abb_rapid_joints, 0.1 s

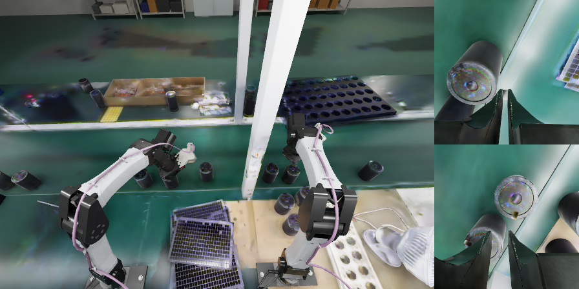R joints -6 104 95 -60 23 52, 398 -394 169, 30 -43 -85, -88 -47 -7, 17. L joints -25 108 94 -60 12 38, 351 127 124, 16 -31 -94, -91 -42 -2, 5. Camera -56 -66 852, 62 0 -78, -2 -100 -1
T_ROB_R: MoveAbsJ [-6.4,103.7,95.4,-59.6,23.2,52.2], vmax, fine, tool0;
T_ROB_R: g_MoveTo 17.0;
T_ROB_L: MoveAbsJ [-25.4,107.9,94.0,-59.8,12.0,38.3], vmax, fine, tool0;
T_ROB_L: g_MoveTo 5.0;

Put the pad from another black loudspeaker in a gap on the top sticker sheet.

T_ROB_R: MoveAbsJ [-6.7,106.1,91.9,-60.7,28.5,67.6], vmax, fine, tool0;
T_ROB_R: g_MoveTo 16.9;
T_ROB_L: MoveAbsJ [-37.3,102.6,87.5,-55.2,1.7,5.7], vmax, fine, tool0;
T_ROB_L: g_MoveTo 0.7;
